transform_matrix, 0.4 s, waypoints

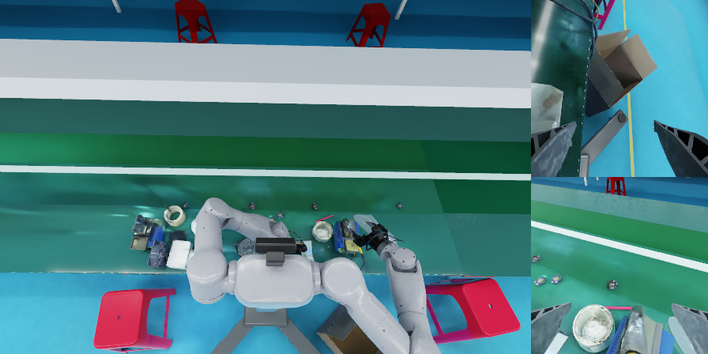R 257 -397 297, 76 32 -57, 38 -92 -1, 82. L 110 -169 101, -46 -58 -68, -83 -1 56, 68. Camera -119 41 1436, 48 -2 -88, 0 -100 2
right matrix: 0.529 0.383 0.757 0.257 0.212 -0.924 0.318 -0.397 0.822 -0.008 -0.570 0.297; gripper: 0.082
left matrix: 0.326 -0.828 -0.456 0.110 -0.818 -0.006 -0.575 -0.169 0.474 0.560 -0.680 0.101; gripper: 0.068

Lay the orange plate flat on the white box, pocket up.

left matrix: -0.182 -0.969 -0.166 0.210 -0.954 0.215 -0.210 -0.138 0.240 0.120 -0.963 0.081
